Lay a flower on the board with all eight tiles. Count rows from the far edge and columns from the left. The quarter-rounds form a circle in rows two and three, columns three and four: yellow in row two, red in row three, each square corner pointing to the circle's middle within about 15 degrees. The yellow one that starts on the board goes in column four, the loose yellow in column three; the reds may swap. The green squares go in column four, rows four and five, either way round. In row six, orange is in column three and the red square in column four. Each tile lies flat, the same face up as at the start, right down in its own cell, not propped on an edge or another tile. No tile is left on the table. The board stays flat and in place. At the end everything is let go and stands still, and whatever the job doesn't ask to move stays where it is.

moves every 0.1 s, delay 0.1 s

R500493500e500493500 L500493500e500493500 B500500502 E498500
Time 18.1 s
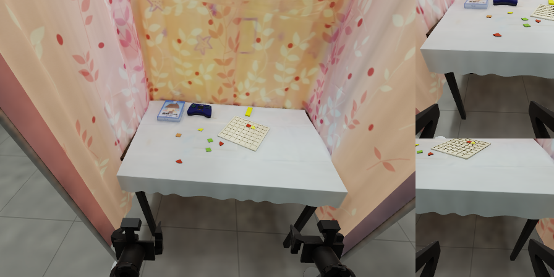C541 R578655324502538593600500498089e569642166 L454652325502535594600501498089e457642166 E500542

R501485500e500486500 L500486500e500486500
R501479500e500480500 L500480500e500481500
R500478500e500478500 L500478500e500478500
R500477500e500478500 L500478500e500478500
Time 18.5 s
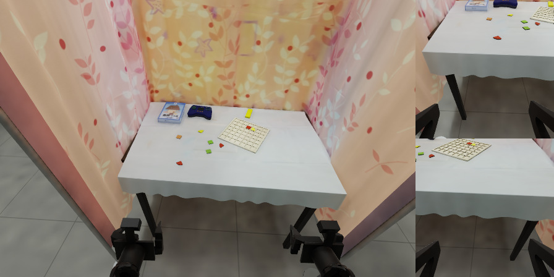C542 R576657325501538592600500499089e569644166 L452654325501535594600501499089e457644165 E500542

R500477500e500478500 L500477500e500478500
R500477501e500478500 L500477500e500478500
R500477501e500478500 L500478500e500478500
R500477500e500478500 L500478500e500478500
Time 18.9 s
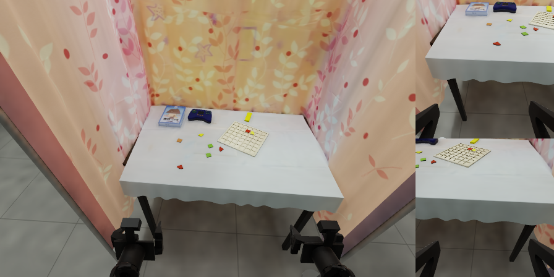C542 R577654323502538592600500498089e567641164 L453651324502535594600501497089e455641165 E500542

R500477500e500477500 L500478500e500478500
R500477500e500477500 L500478500e500478500
R500477500e500477500 L500477500e500478500
R500477500e500478500 L500477500e500478500
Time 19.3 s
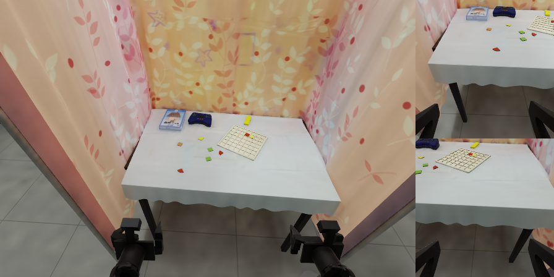C541 R576657326502538592600500498089e568644167 L452654327502535594600501498089e456644167 E500542

R500477501e500478500 L500478500e500478500
R500477501e500478500 L500477500e500478500
R500477500e500477500 L500477500e500478500
R500477500e500477500 L500478500e500478500
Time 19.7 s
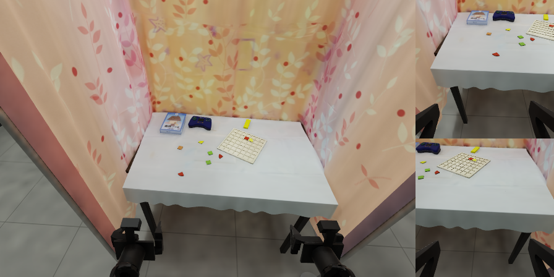C542 R576655324501538592600500499089e568643166 L452653325501535594600501498089e456642166 E500542

R500477500e500477500 L500478500e500478500
R500477500e500478500 L500477500e500478500
R500477500e500478500 L500477500e500478500
R500477500e500478500 L500478500e500478500
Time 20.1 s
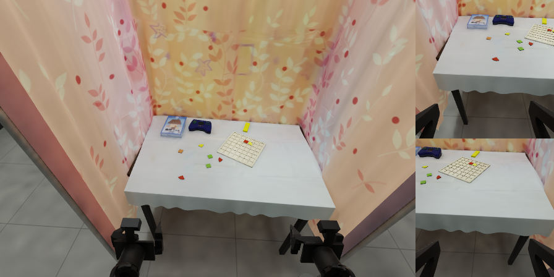C542 R578658323501538592600500499089e570646164 L454656324501535594600501498089e459645164 E500542

R500477500e500477500 L500477500e500477500
R500478500e500477500 L500477500e500477500
R500478500e500478500 L500478500e500478500
R500478500e500478500 L500478500e500478500
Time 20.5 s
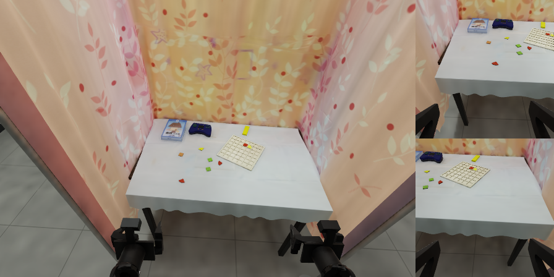C541 R578653325501538592600500499089e570641167 L454651325501535594600501499089e459641166 E500542

R500478501e500478501 L500478500e500478500
R500478501e500478501 L500477500e500478500
R500478500e500477500 L500478500e500478500
R500479500e500477500 L500478500e500478500
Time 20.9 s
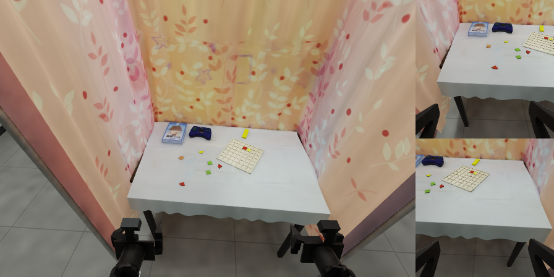C542 R581653323502538592600500498089e572641164 L457651324502535594600501498089e460641164 E500542

R500479500e500477500 L500477500e500478500
R500479500e500478500 L500477500e500478500
R500478500e500478500 L500478500e500478500
R500478500e500478500 L500478500e500478500
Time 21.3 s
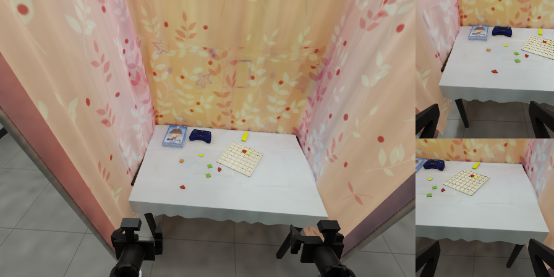C542 R577656321502538592600500498089e568644162 L453654322502535594600501497089e456644163 E500542

R500478500e500477500 L500477500e500478500
R500483500e500482500 L500483500e500482500
R500490500e500489500 L500490500e500490500
R500497500e500495500 L500496500e500495500
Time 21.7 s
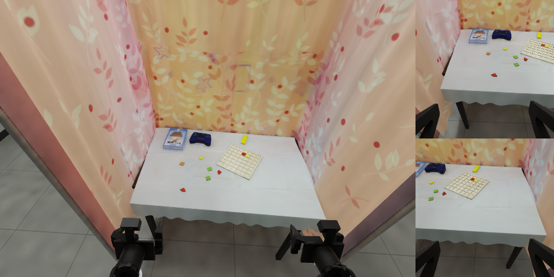C541 R579655324501538593600500499089e571643166 L455652325502534594600501498089e459643166 E500542

Re500496500 L500498500e500497500
Re500497500 Le500497500
Re500497500 Le500497500
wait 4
B505498501
B510497500
B514495500
B518494500
B520493500
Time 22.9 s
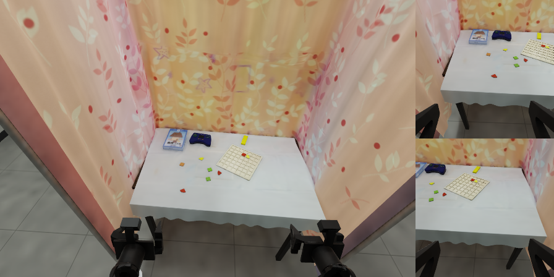C541 R579655325501538593600500499089e571643166 L455652326502534594600501498089e459643166 E500542

B521492500
B521492500
B521492500
B520492500
